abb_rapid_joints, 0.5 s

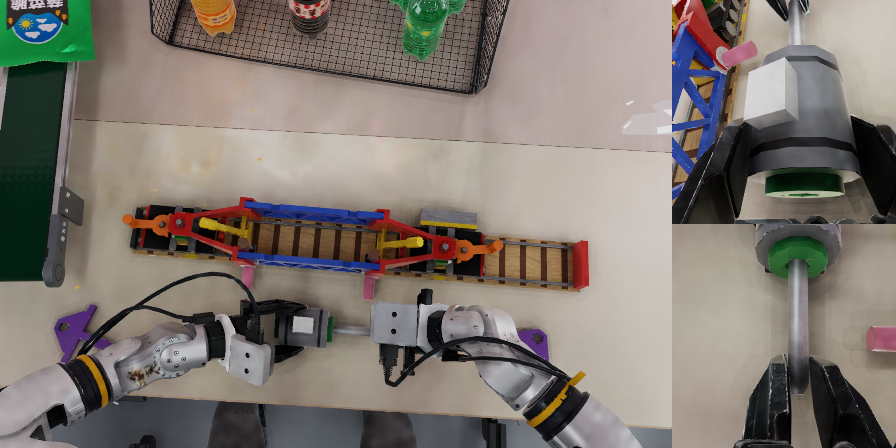R joints -27 -68 38 -27 27 29 50, 209 -86 33, 2 61 -79, 100 -4 -1, 11. L joints -38 67 -74 -14 -13 -19 -10, 212 25 31, 21 -88 -43, -86 4 -50, 53. Camera 139 -29 850, 26 1 -97, 3 -100 0
T_ROB_R: MoveAbsJ [-27.2,-68.0,38.2,-26.6,26.7,29.2,50.3], vmax, fine, tool0;
T_ROB_R: g_MoveTo 11.5;
T_ROB_L: MoveAbsJ [-37.7,67.4,-74.2,-13.7,-12.5,-18.8,-10.2], vmax, fine, tool0;
T_ROB_L: g_MoveTo 52.9;

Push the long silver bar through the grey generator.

T_ROB_R: MoveAbsJ [-29.8,-64.6,40.0,-29.1,26.3,34.8,48.0], vmax, fine, tool0;
T_ROB_R: g_MoveTo 0.0;
T_ROB_L: g_MoveTo 12.1;
